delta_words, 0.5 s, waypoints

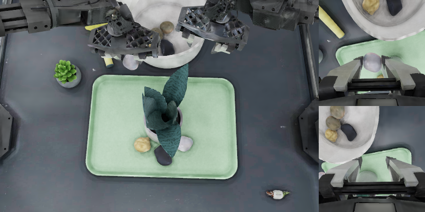R 110 666 346, -11 99 2, 96 11 -27, 50. L -61 676 310, 14 99 -5, 98 -15 -15, 38. Camera 791, 1 96 28, 100 -1 0

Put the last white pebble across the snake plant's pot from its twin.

R left 110 down 9 away 53 tipnear 18 cw 25 tipleft 3 open 1 L left 2 down 34 near 58 tipnear 7 ccw 31 close 18
